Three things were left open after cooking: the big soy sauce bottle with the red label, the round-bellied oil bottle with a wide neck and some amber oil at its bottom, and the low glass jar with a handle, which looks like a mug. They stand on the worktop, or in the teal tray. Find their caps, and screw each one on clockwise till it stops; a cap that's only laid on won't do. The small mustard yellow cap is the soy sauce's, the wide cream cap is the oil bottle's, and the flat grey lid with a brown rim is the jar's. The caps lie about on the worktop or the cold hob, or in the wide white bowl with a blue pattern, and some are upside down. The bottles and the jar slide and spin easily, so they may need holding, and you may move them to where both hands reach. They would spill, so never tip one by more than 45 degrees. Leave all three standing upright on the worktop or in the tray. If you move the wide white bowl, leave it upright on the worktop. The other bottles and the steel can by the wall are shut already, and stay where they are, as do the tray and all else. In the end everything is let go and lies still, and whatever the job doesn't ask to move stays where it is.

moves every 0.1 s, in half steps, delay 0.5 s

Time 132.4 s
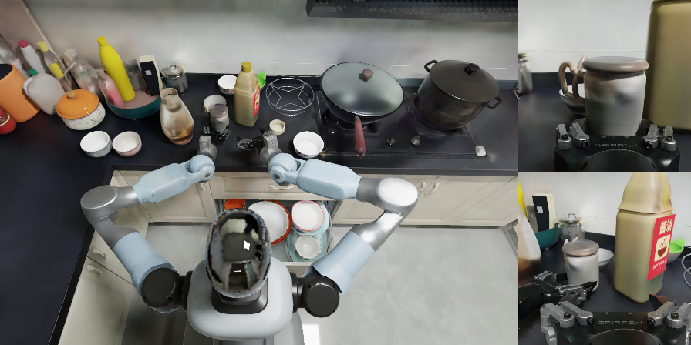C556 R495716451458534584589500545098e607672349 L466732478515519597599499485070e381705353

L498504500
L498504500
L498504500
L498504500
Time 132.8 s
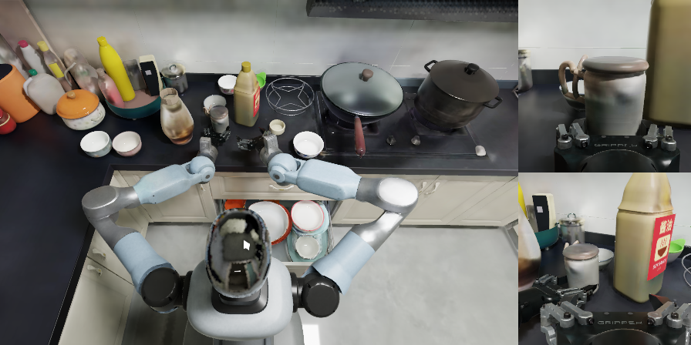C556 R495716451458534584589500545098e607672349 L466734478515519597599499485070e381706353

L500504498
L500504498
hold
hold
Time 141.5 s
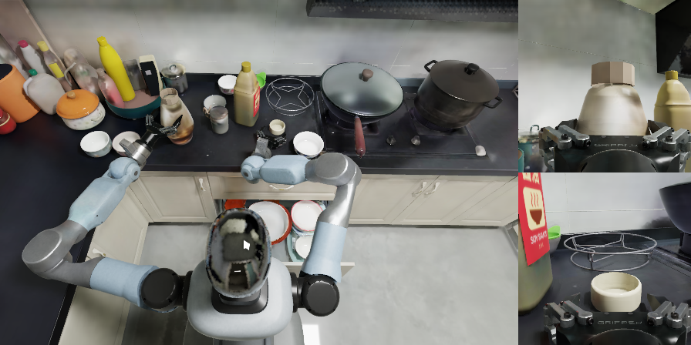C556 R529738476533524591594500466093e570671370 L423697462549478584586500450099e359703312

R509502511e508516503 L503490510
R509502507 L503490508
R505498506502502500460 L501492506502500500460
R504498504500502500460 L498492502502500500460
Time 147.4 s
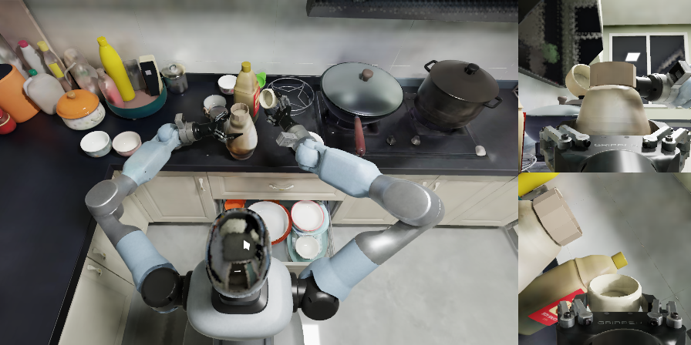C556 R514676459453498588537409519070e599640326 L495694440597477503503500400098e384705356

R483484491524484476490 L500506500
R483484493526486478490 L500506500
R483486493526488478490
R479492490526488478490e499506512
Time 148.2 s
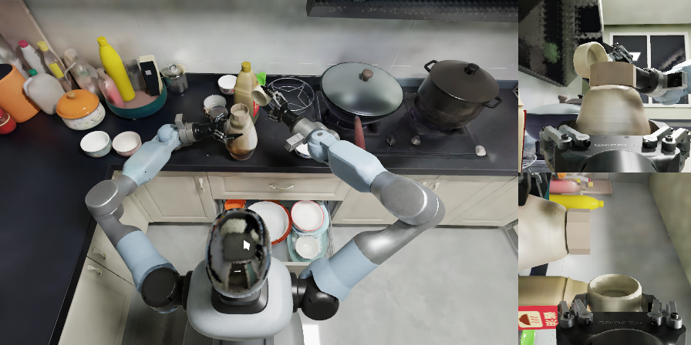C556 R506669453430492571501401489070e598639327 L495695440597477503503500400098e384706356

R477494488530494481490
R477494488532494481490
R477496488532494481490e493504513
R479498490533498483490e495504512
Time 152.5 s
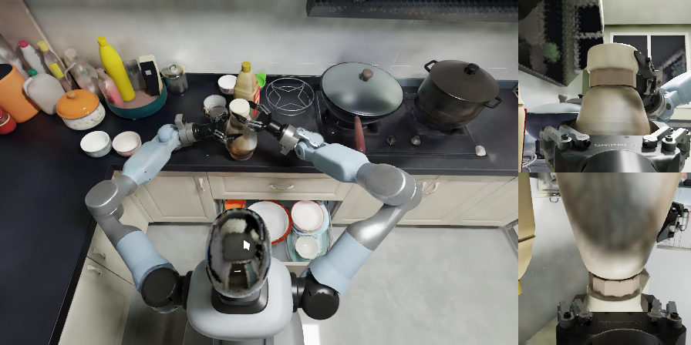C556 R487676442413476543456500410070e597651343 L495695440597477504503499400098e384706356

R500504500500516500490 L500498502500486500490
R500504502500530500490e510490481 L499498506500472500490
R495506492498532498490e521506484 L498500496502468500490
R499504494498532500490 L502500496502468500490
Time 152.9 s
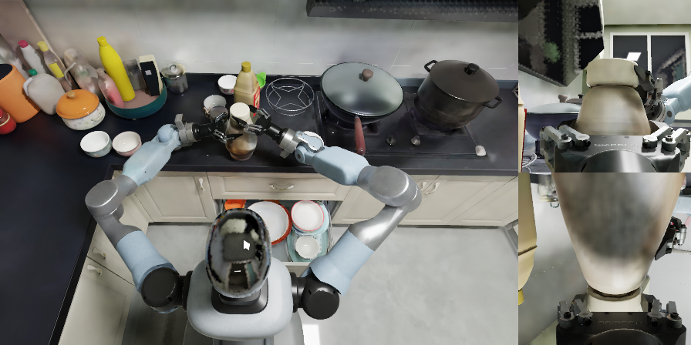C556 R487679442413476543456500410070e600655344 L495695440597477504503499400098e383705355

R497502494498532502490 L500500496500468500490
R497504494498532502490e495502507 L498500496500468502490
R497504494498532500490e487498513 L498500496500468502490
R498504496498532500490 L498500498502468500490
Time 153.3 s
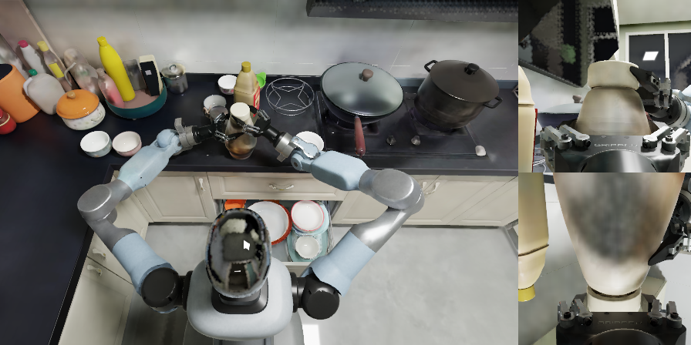C556 R487680444422476558440501420070e602655343 L495695442595477521521499402097e378705349

R498504496500532500490 L498500498502468500490
R497504494500532500504e456492530 L498502498500468502490
R497504494498532500500e457502536 L498502498500468502490
R493504495498530500490 L496504500500466500460
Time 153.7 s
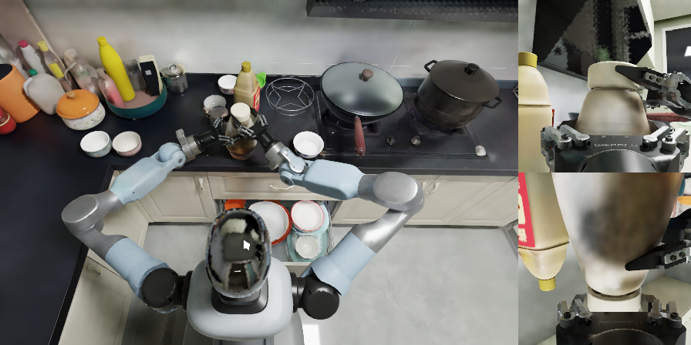C556 R488680444440476576421500438070e600655344 L494695443587478544545499410096e371704341

R485504489500528500490 L494508505500466500460
R483504487500528498490e436510546 L495512507498466502460
R481504490500514498535e471522533 L495514507498480502460
R483504493498500502535 L498516504498494502460
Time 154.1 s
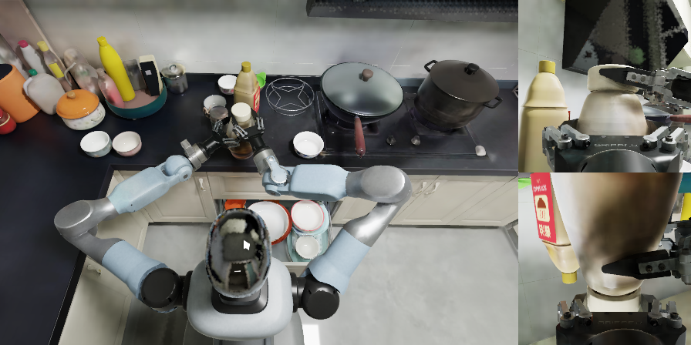C556 R491680446463476590408499462070e591652349 L494694443574477563565500424090e369703338

R490504495500498500526 L498516504498498504460
R496504498500498500509 L498516502498498504460
R496506498 L498516502
R498504498 L498516502
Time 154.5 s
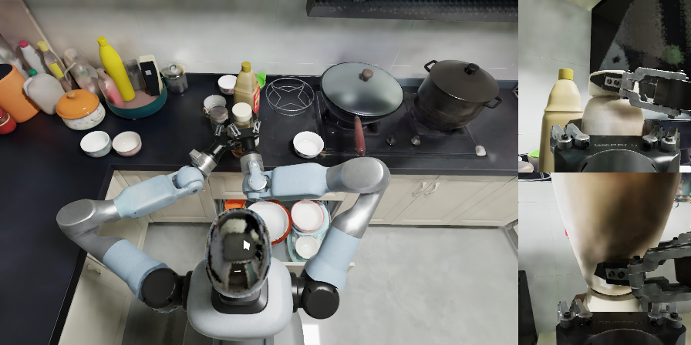C556 R490680445482476595402500481077e581651355 L493693443559476577579499439081e370703339

L498516502
R500504498 L498516502
R500504498 L498516502
R498504500 L498516504
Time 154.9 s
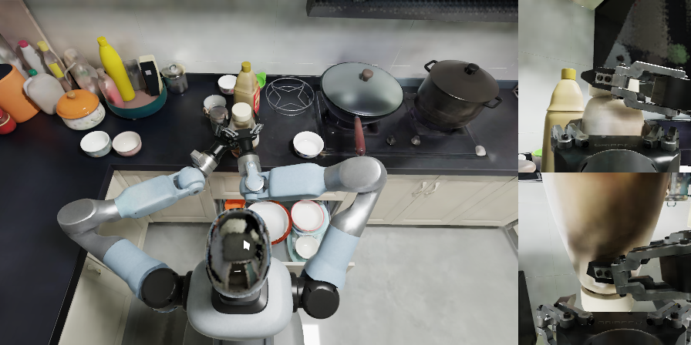C556 R489680444481476595402499480103e580653356 L493693443559476577580499439080e371703340

R498504500 L498514504
R498504498 L498514504
L498514504
L498514504
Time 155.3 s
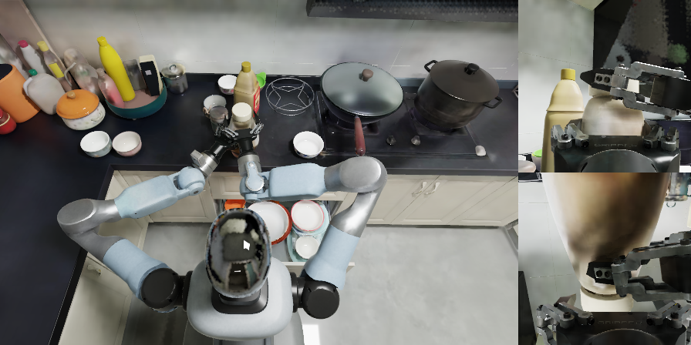C556 R489680444481476595402499480103e580653356 L493693443559476577580500439080e371703340

L498514504
L498514504
L498514504
L498514504
L498514504
L498514504
L498514504
R500500500494488499500 L498506504498500502524
R500500500488474495500 L498500504498500502524
R510494501486472495500e611548460 L500498504494512503521
R508494497486472497500e601554461 L508482497496528504507
R508498499486472497500 L497476506496528504500
R504494500488472495500 L495478510496528504500
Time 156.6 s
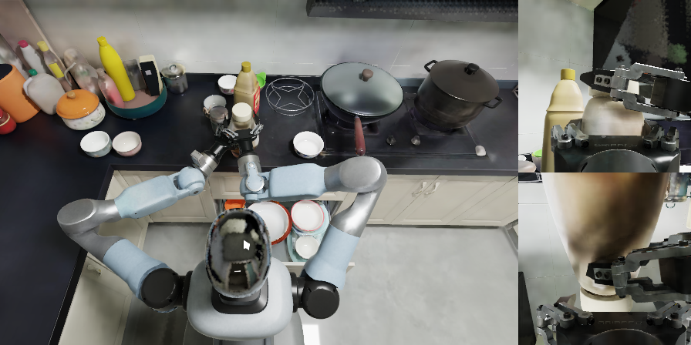C556 R488681444476479595403500475103e585654354 L493693443559476577580500439082e370702339

R508490505490474495500 L499478506499528506500
R511488507489474493500 L497480510499528506500
R513490509489474491500 L503478506499528506500
R511488509491474493500 L501480508499528508500
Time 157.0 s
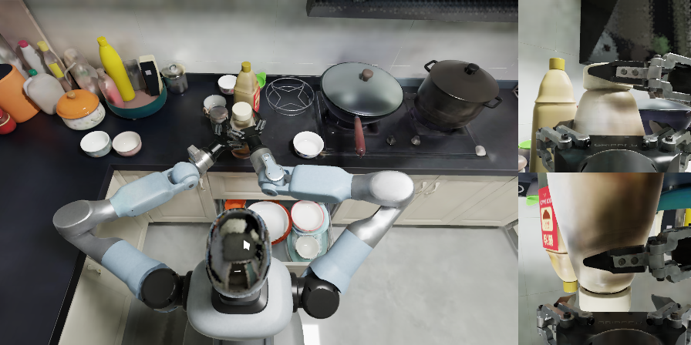C556 R488682443454491588411500453103e603661346 L495696443572484568569499427103e369701337

R513488511491474493500 L503478506499528508500
R513490511491474491500 L503478508499528506500
R513490513491474489500 L504480504501530506500
R511492513493474489500 L502484504501528508500
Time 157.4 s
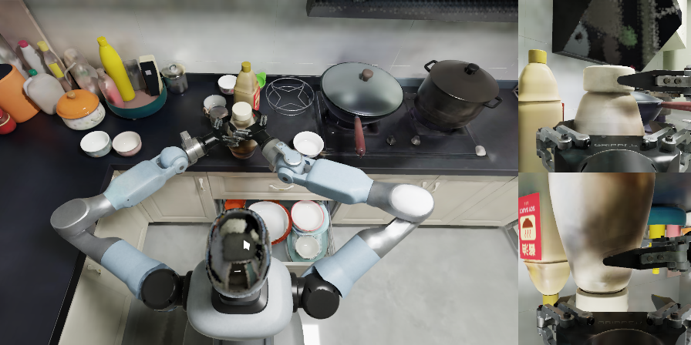C556 R487683442435503576424500435103e612664338 L496695443586491550550499414103e370699339

R511492515495476488500 L504486504501528510500
R509494513493474487500 L504486504501530510500
R509496515493474487500 L504488504501530508500
R510494517495474486500 L503488506503528508500
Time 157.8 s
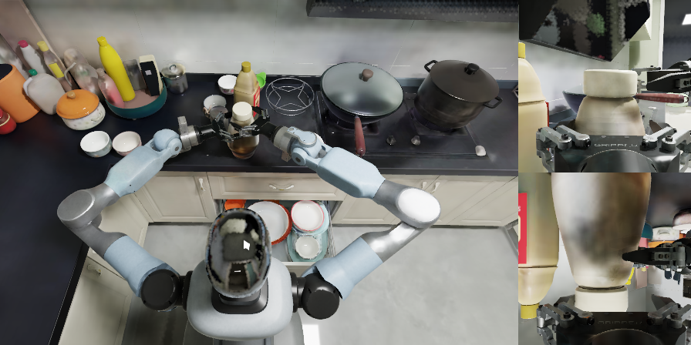C556 R487682442420513559441499419103e613664336 L497694442596499529529499404103e375696345

R512496517499488492460 L501490508503514506460
R512492519502502500460 L499488512504500502460
R507498505500502500468 L498492502504500500460
R502500500500500500487 L502494500502500500460
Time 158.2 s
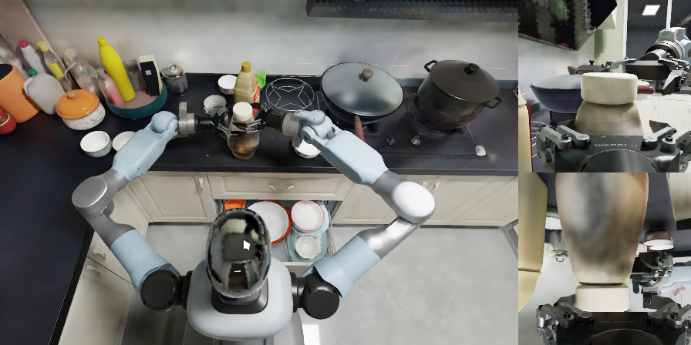C556 R487682441411525538460500408103e610662339 L498694440600506506506498400103e383693354

R498500496500498500493 L500494500502500500460
R498500496500498500493 L500494500502500498460
R498500496498498500493 L500494500
R500502498498514500490 L500492504502484500490
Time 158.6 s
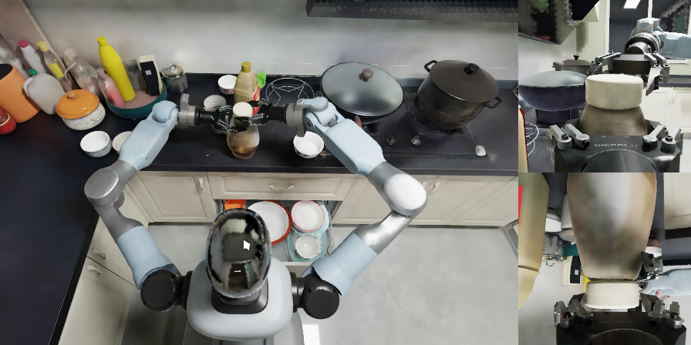C556 R489682444410528534465501407070e606661342 L498693441600509500500499400087e389692359

R500504500500530500490 L501494508502468500490
R497504494500534500490 L502494504502464500460
R495504488500534500490 L504496500502466500460
R493504485500532498490 L504498498502468500460
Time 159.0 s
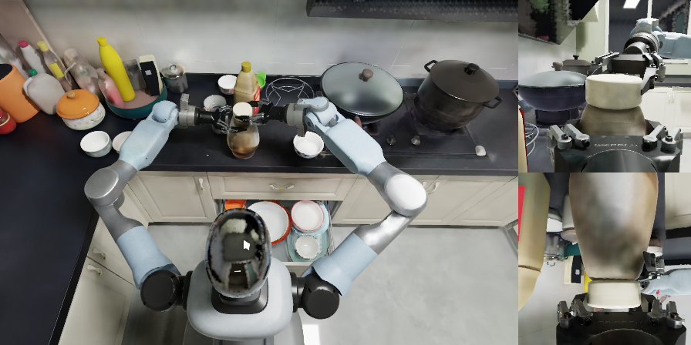C556 R488682444410528534465500406070e607661341 L498693441600509500500499400087e387692357

R488504481498530498490 L506498495502466500460
R484504479498528498490 L506498497502466502460
R478504478500528498490e484484505 L504498498502466502460e479512472
R480504480500530500490e477480512 L500498502502464500460e484512479
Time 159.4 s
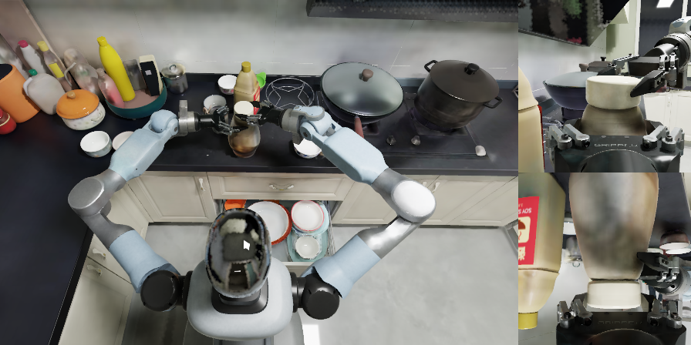C556 R491682447423527557440500420070e610659337 L497693445596508526526499403087e379692349

R476504476500528500490 L498498504500464500460
R469504473498526498490 L497498506500464500460
R463504469498524498490 L493498511502462502460
R463506469498524500490 L487500513502460500490
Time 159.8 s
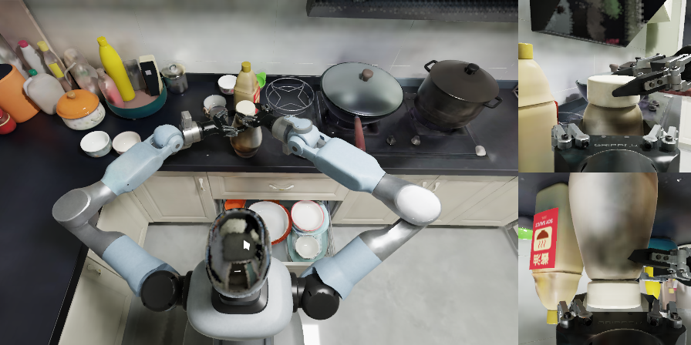C556 R494682449442527577420500440071e608656335 L497693445586509550550500413078e372693341

R469506473498526500490 L487500511502462500490
R476508480498512498534 L493498507500478500490
R481508488498498498534 L496498504500494500490
R489504493500498500526 L498496504
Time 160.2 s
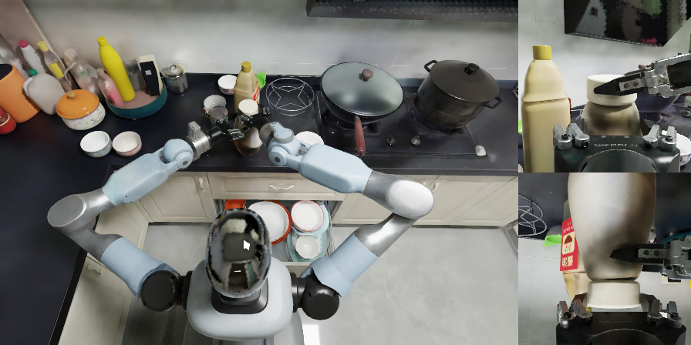C556 R495681449466527590407500464071e601650338 L497693446571509570571500429077e371693340

R498498498500500500509 L500496502
L500496500
L502496500
L502496500
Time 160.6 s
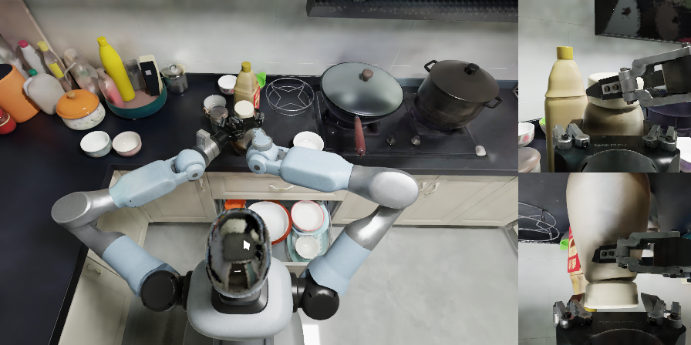C556 R491682446476528593403500475095e592645341 L496693447557509581582500442077e373692342

L500496500
L500496500
L502496500
L502496500
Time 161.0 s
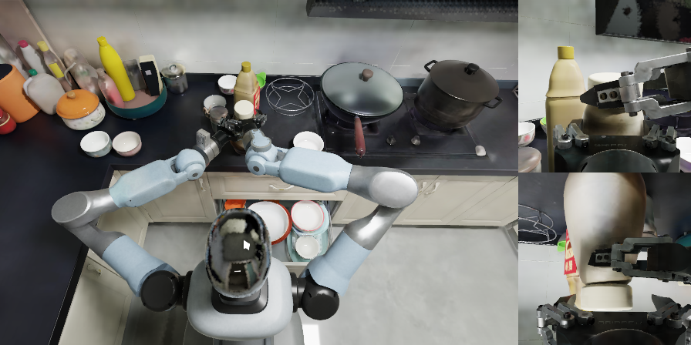C556 R491682446476528593403500475103e592645342 L495693447557509581582500442077e373692342

L500496500
L500496500
L502496500
L502496500
L500496500
L500496500
L502496500
L502496500
L500496500
L500496500
L502496500500500500527
L502496500500500500527
L502494500502500500524
L502490498502500498509
L504490498
L504490498
L504490498
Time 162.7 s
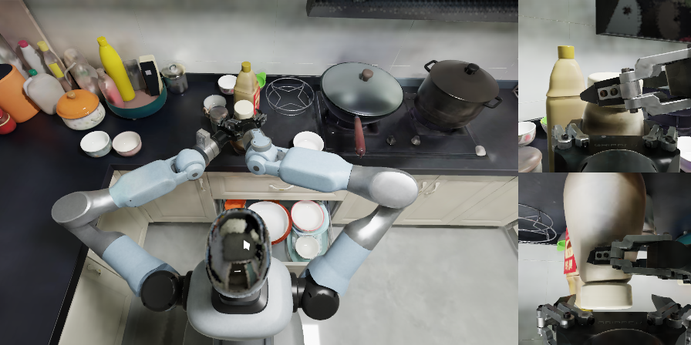C556 R491682446476528593403500475103e592645342 L495694447557510581582500443094e373692342

L506490497
R508488473 L490488477
R516476448 L476486456
R506480459 L485484465
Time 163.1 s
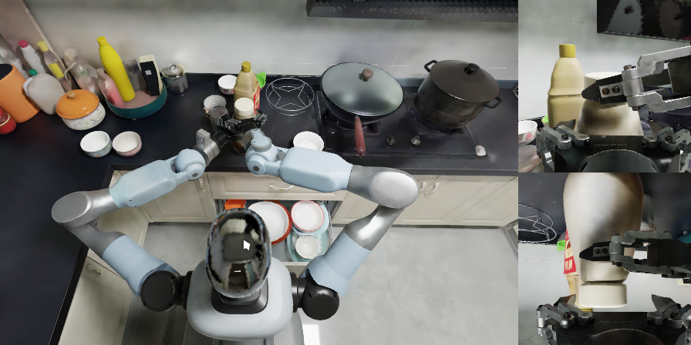C556 R491682446476528593403500475103e593644340 L495694448557509582582500443103e372692341

R506482459 L489482463
R513478445 L476484452
R511466439 L471480446504504498500
R506464459 L482480451502508498500
R504462480 L485480461502508500500
R503462488 L487478469504508500500
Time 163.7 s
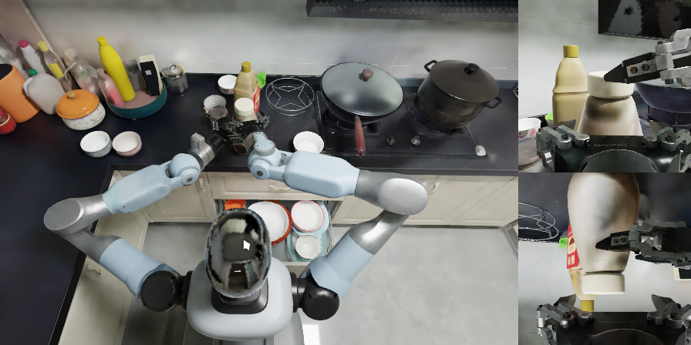C556 R494678438476528593403500475103e596643336 L490694441557510582582500443103e368693334

R503466492 L490480475504506498500
R503472494 L492482481
R504484498 L499486486
R504488498 L501486486502504500500
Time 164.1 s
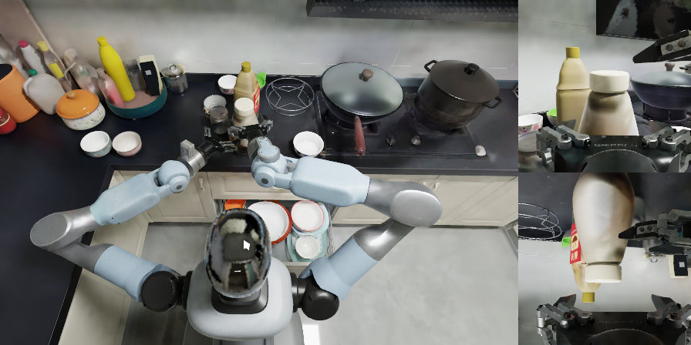C556 R495671429475528593403500474103e599642330 L484692433559510580580499440103e363695325

R504490498 L501486486
R504486498 L499482488502504498500
R504488498 L501484486502506498500
R504488498 L497484490
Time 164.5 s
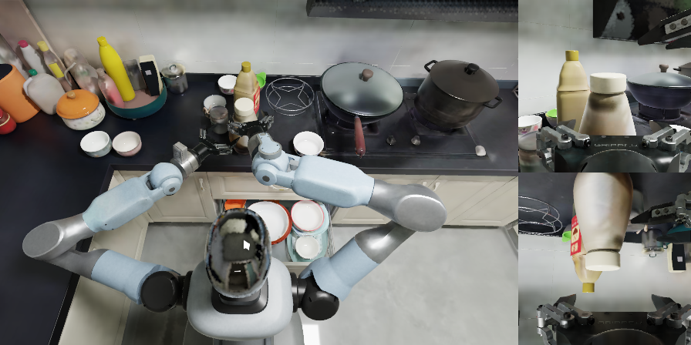C556 R495665427475528593403500474103e600641328 L482691430561509579579500439103e361696320

R502490496 L497486492
R502490498 L499486490
R502494500 L501486490
L503486494
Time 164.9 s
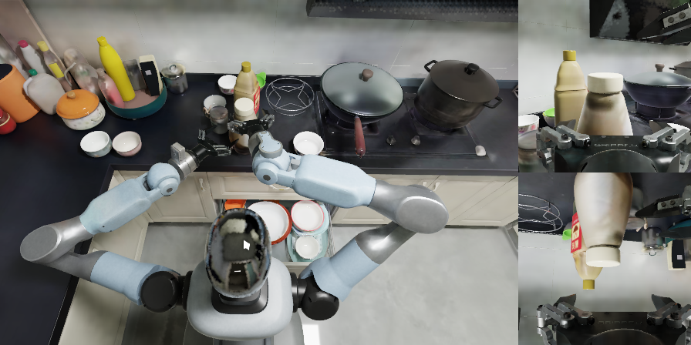C556 R496663427475528593403500474103e600641327 L481691427563510577577499437103e360696318

L506488495
L506488495
L506488495
L506488495
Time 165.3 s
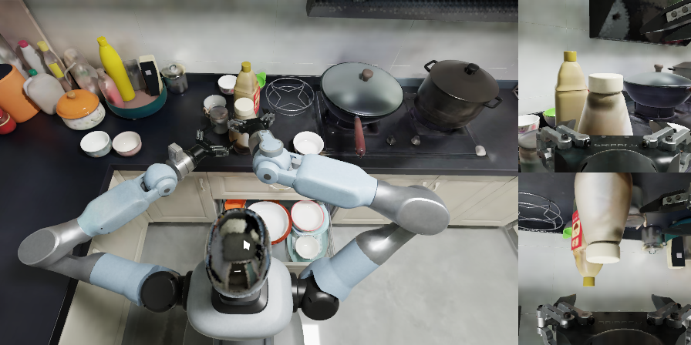C556 R496661426475528593403500474103e600640326 L480691427563510577577499437103e360696316

L506492495
L504494498
hold
hold
hold
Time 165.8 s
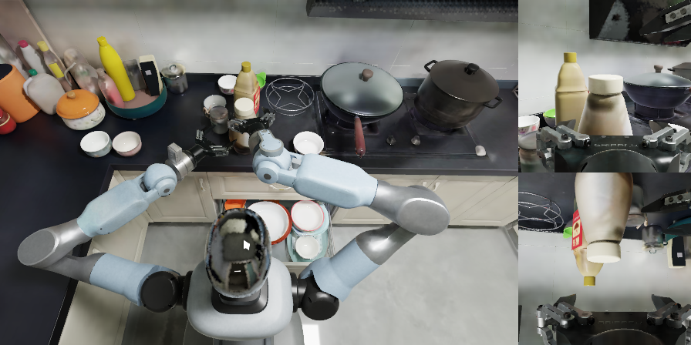C556 R496661426476528593403500475103e600640326 L480690426563509577577499437103e360696316

hold
hold
hold
hold
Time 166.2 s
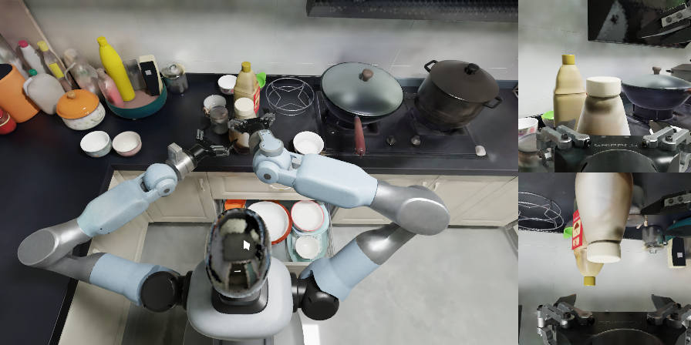C556 R496661426476528593403500475103e600640326 L481689426564509577577500436103e360696316

hold
hold
hold
hold
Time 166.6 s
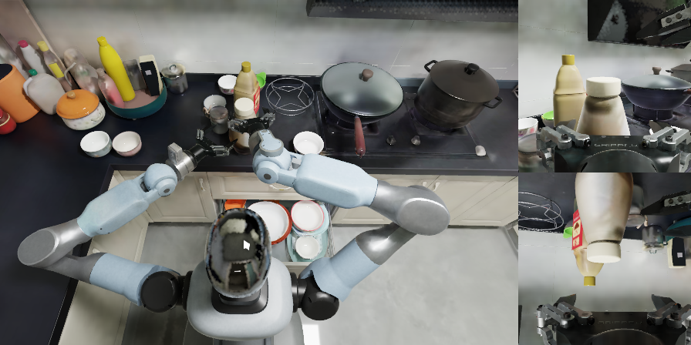C556 R496661426476528593403500475103e600640326 L481689426564509577577500436103e360696316

hold
hold
hold
hold
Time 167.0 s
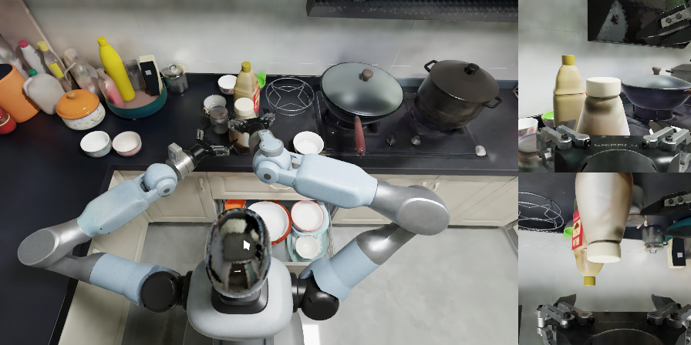C556 R496661426476528593403500475103e600640326 L481689426564509577577500436103e360696316

done
